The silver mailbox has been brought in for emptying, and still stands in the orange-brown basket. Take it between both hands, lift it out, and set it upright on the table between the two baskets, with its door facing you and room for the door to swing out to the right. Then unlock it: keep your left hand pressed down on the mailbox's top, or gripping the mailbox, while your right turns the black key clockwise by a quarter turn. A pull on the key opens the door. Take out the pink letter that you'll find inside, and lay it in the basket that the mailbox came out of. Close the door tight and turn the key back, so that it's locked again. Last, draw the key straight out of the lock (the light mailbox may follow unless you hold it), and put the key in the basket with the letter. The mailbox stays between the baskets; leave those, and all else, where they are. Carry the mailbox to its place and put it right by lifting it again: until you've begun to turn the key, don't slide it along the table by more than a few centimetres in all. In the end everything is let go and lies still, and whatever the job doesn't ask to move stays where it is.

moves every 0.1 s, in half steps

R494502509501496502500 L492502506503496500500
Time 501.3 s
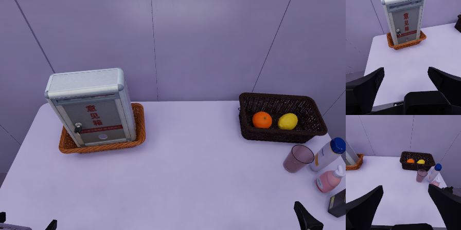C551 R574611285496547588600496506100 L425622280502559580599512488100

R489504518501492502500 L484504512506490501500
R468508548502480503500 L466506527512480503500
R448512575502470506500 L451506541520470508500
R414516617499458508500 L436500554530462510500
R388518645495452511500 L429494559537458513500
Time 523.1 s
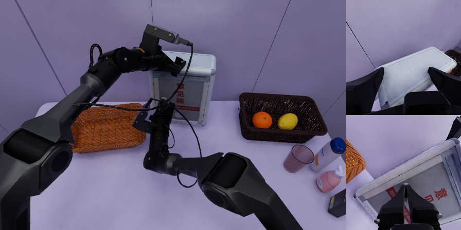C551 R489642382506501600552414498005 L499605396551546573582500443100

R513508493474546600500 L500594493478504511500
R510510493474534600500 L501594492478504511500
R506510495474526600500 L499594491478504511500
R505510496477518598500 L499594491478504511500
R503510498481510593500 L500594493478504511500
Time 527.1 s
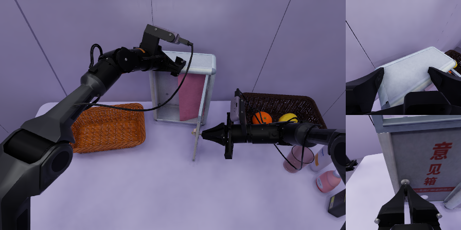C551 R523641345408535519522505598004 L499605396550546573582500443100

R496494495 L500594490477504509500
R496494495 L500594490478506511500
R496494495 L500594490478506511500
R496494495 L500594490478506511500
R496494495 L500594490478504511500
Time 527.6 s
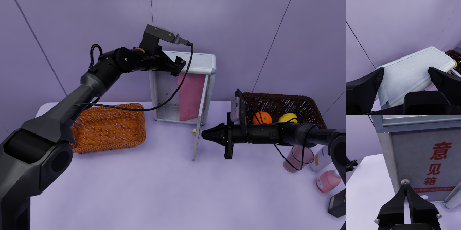C551 R523641345408535519522505597004 L499605396551546573582500443100

R496496495 L500594490477504512500
R496496495 L500594490477504512500
R496496495 L500594490477504509500
R496496495 L500594490477504509500
R496496495 L500594490478506511500
R496496495 L500594490478506511500
R498496497 L500594490478506511500
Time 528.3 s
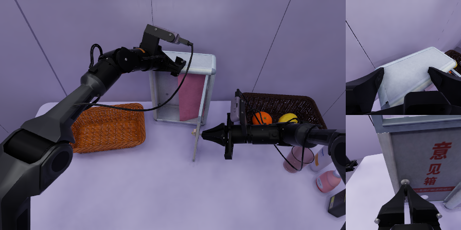C551 R523641345408534519522505597004 L499605396551546573582500443100

R496496498 L499594491477504512500
R496496498 L499594491477504512500
R496496498 L499582491480504510480
R498496497 L499568491481504509480
R499496498 L497536492486504505489
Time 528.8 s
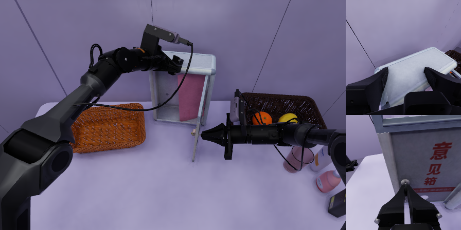C551 R523641345408534518522505598004 L499605396550546573582500443081

R500496500 L495504494491504504500
R500496500 L489472481497498500500
R500496500 L484440467505492496500
R500496500 L477444435513482491500
L475444407522476486500
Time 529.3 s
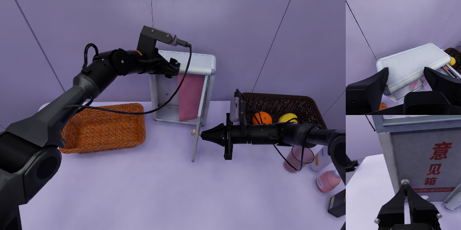C551 R522641344408534518521505598004 L496604388546550573585499447080

L477482390534476483500
L482518387542478479500
L489558414540484483500
L497578441532488487500
L505584469525494487500
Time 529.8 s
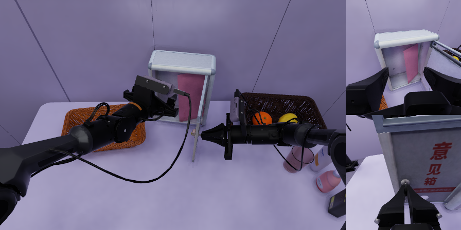C551 R522641344408534518521505598004 L493619368540533586590502457080

L511590485522500489500
L518598494516504491500
L520598500511506492500
L520568503510504490500
L516542505510504490500
